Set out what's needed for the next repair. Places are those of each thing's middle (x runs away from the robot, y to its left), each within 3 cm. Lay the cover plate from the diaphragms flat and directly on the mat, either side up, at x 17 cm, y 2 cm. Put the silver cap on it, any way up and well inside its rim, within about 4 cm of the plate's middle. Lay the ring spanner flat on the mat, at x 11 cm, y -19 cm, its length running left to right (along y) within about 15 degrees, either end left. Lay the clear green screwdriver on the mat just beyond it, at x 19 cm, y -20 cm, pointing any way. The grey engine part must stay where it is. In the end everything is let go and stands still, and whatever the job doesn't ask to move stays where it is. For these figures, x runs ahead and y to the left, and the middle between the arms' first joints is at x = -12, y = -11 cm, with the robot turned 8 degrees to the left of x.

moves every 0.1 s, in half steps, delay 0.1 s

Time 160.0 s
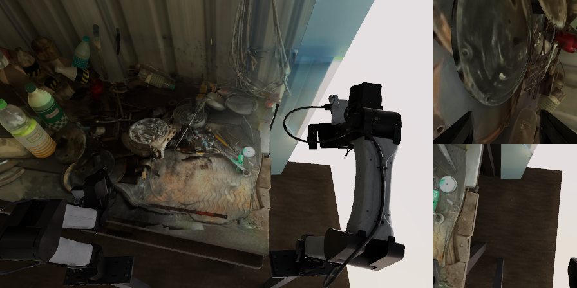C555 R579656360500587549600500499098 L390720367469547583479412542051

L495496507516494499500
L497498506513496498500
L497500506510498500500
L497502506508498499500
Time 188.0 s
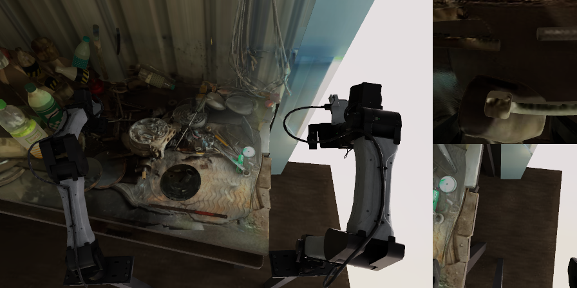C555 R579656360500587549600500499098 L363729429479591535598520505065

L507508495
L507508495
L507506497
L507506497
L505504497
L503502496
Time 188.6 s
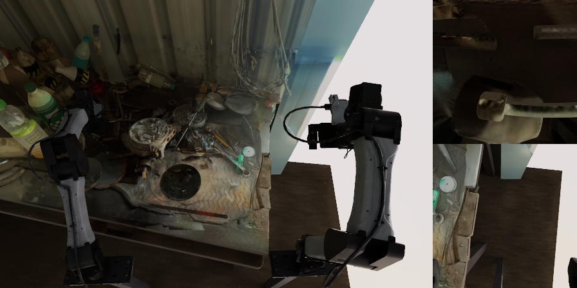C555 R579656360500587549600500499098 L364730429479592535598520504065

hold
hold
L498500498500506498515
L496500499503512494515
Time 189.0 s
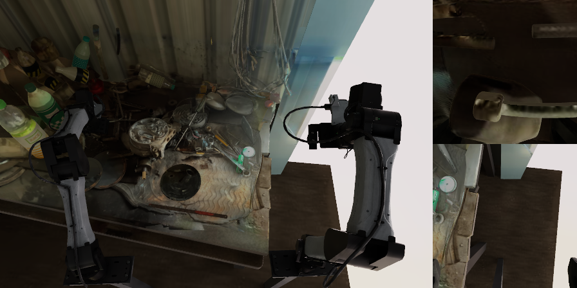C555 R579656360500587549600500499098 L364730429479592534598521504069

L493500503504518490508
L497502506505526485500
L498502510507526483500
L495500515507524483500
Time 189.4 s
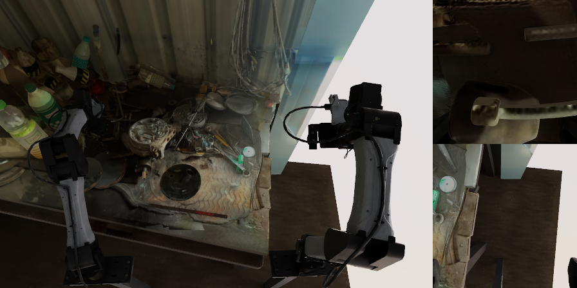C555 R579656360500587549600500499098 L364730430485592537598518496080

L495498519507520485500
L495498517506514489500
L499496508503510492500
L500496502503506494500
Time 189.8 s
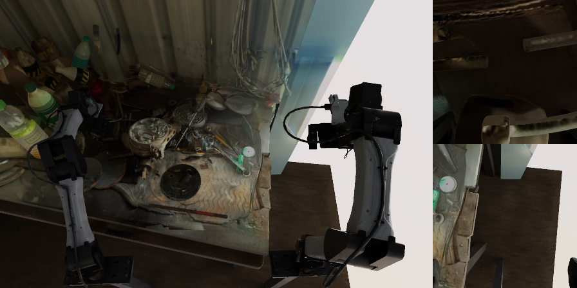C555 R579656360500587549600500499098 L363731432493592540599513489080

L499496504503504496500
L497496504
L495496503
L495496503
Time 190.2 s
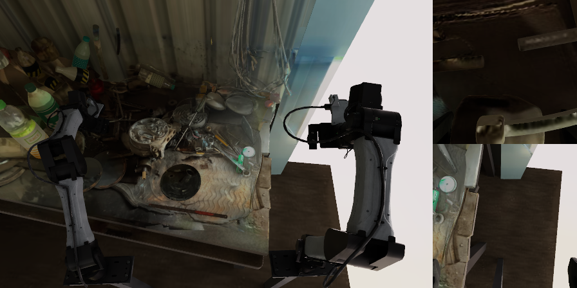C555 R579656360500587549600500499098 L364731432494592539598512487080

L495494503
L495494503
L497494504
L499496504
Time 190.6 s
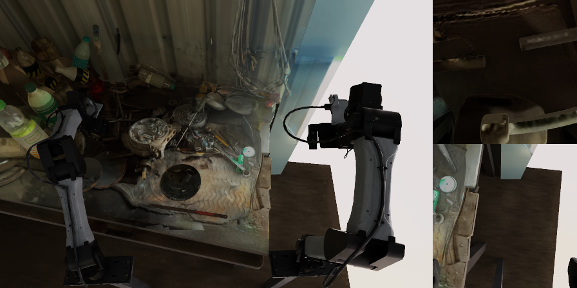C555 R579656360500587549600500499098 L363731432496592540599511486080

L499498504
hold
hold
hold
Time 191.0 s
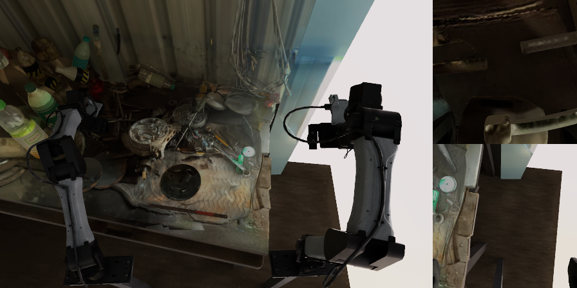C555 R579656360500587549600500499098 L363730432496591541598511487080

hold
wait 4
L500498500502500500460
L500498500502500500460
L500500500500500500471
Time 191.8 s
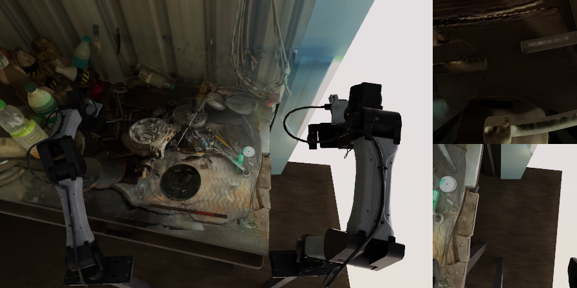C555 R579656360500587549600500499098 L363730432495591541598511487056

L500500498500500500483
L500500498500500500483
L500500498500500500483
hold
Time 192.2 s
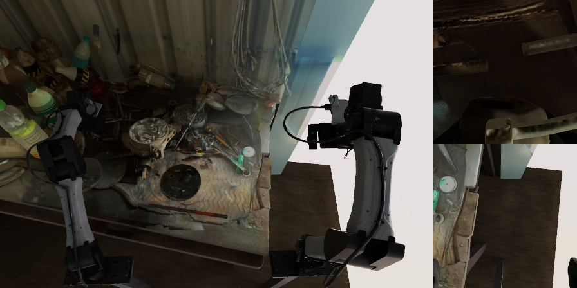C555 R579656360500587549600500499098 L363730433495591541598511487050

hold
hold
L501500496
hold
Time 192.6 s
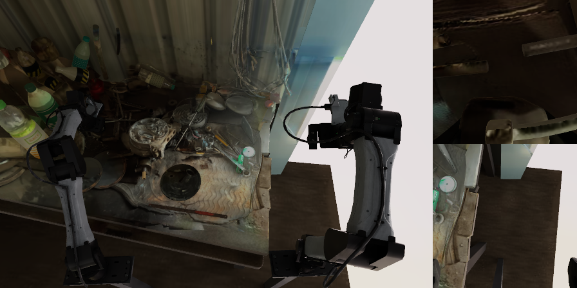C555 R579656360500587549600500499098 L363730433495591541598511487050

L501500496
hold
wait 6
L508496475
L516490454
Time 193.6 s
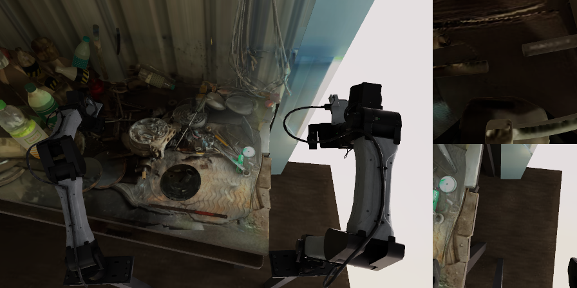C555 R579656360500587549600500499098 L363730433495591542598512487050

L521446449
L523404459
L534384465
L548370457510502502490
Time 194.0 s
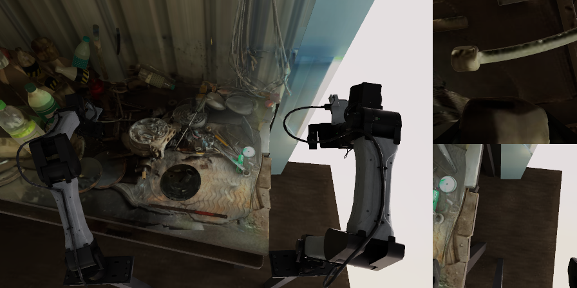C555 R579656360500587549600500499098 L366728423497593536599509486050

L557388449512504502490
L567414455513506504490
L568442459511506504490
L547460484513504504490
